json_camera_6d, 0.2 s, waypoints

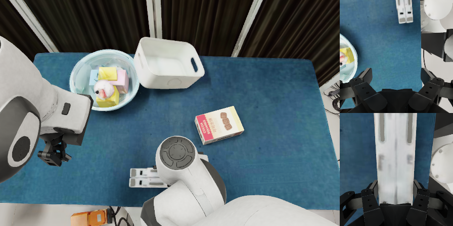R 8 204 762, -2 39 92, -1 92 -39, 56. L -231 60 568, -2 40 92, -13 91 -40, 85. Camera 859, 1 -38 -92
{"right": {"position": [0.008, 0.204, 0.762], "rotation": [1.000, 0.014, 0.013, -0.008, 0.920, -0.393], "gripper": 0.056}, "left": {"position": [-0.231, 0.060, 0.568], "rotation": [0.992, 0.123, -0.037, -0.128, 0.908, -0.398], "gripper": 0.085}}

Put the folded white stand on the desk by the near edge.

{"right": {"position": [0.008, 0.222, 0.788], "rotation": [1.000, 0.016, 0.000, -0.014, 0.922, -0.387], "gripper": 0.015}, "left": {"position": [-0.231, 0.060, 0.568], "rotation": [0.992, 0.123, -0.037, -0.128, 0.908, -0.398], "gripper": 0.085}}
